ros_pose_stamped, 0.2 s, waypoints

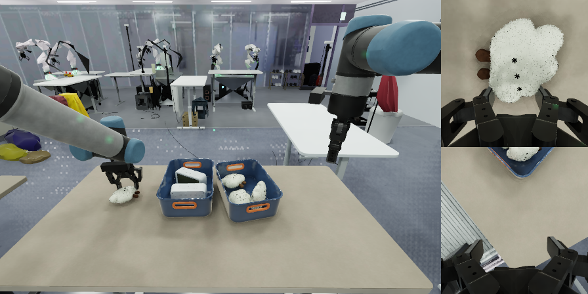R 397 -332 307, 0 0 -100, 85 -53 0, 85. L 620 351 27, 0 0 -100, -13 99 0, 54. Camera -78 -36 558, 90 0 -44, 0 -100 0
right_pose: {position: {x: 0.3974, y: -0.3321, z: 0.3070}, orientation: {x: -0.873, y: -0.487, z: -0.001, w: 0.001}}
right_gripper: {position: 0.0847}
left_pose: {position: {x: 0.6195, y: 0.3506, z: 0.0272}, orientation: {x: -0.066, y: 0.998, z: 0.000, w: 0.002}}
left_gripper: {position: 0.0538}

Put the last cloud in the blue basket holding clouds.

right_pose: {position: {x: 0.3972, y: -0.3321, z: 0.3065}, orientation: {x: -0.873, y: -0.488, z: -0.001, w: 0.001}}
right_gripper: {position: 0.0845}
left_pose: {position: {x: 0.6192, y: 0.3498, z: 0.0455}, orientation: {x: -0.066, y: 0.998, z: 0.001, w: 0.000}}
left_gripper: {position: 0.0303}
